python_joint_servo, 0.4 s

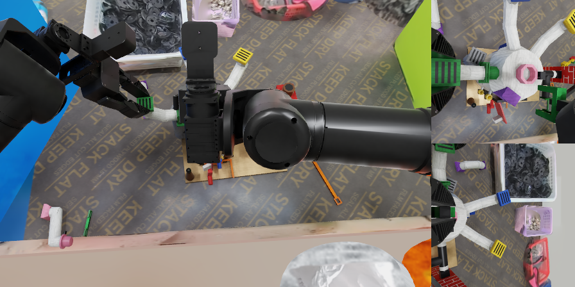R joints -115 -25 93 -110 -154 6 -82, 509 22 343, 71 3 -70, 5 -100 0, 15. L joints -91 48 -70 -94 26 53 -78, 533 164 255, 6 -50 -86, -99 -13 1, 36. Camera 146 3 873, 42 0 -91, 0 -100 0
right.servo_j([-2.006, -0.440, 1.625, -1.920, -2.692, 0.101, -1.428])
right.gripper.move(0.015)
left.servo_j([-1.581, 0.844, -1.226, -1.639, 0.452, 0.933, -1.358])
left.gripper.move(0.036)

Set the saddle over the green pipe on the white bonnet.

right.servo_j([-2.051, -0.300, 1.721, -1.773, -2.711, 0.096, -1.310])
right.gripper.move(0.000)
left.gripper.move(0.000)
